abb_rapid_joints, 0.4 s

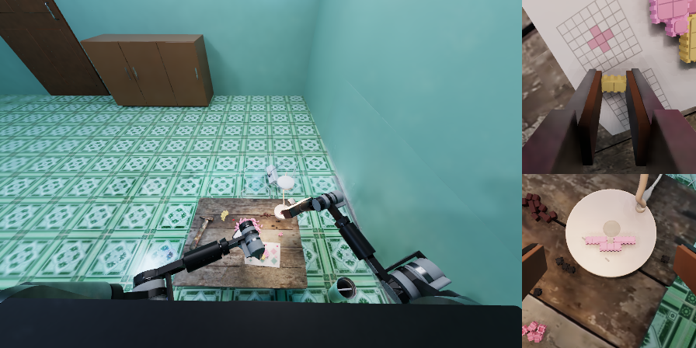R joints 128 -89 -119 -62 21 65 -6, 660 -146 103, 45 26 -86, 50 -86 0, 74. L joints -103 -109 153 -64 -3 86 -34, 451 56 23, 0 0 -100, -50 -87 0, 13. Torso joints 372. Base. Camera 133 0 940, 69 0 -73, 1 -100 0
T_ROB_R: MoveAbsJ [128.2,-88.9,-119.0,-61.7,21.5,64.6,-5.9], vmax, fine, tool0;
T_ROB_R: g_MoveTo 73.6;
T_ROB_L: MoveAbsJ [-102.8,-108.5,152.6,-64.0,-3.1,86.0,-34.2], vmax, fine, tool0;
T_ROB_L: g_MoveTo 12.8;
Set_torso [371.9];
Set_base [0.0,0.0,0.0];

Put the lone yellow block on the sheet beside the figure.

T_ROB_R: g_MoveTo 74.0;
T_ROB_L: MoveAbsJ [-102.3,-109.1,151.4,-62.7,-1.8,85.1,-32.8], vmax, fine, tool0;
T_ROB_L: g_MoveTo 26.4;
Set_base [-0.1,0.0,0.0];
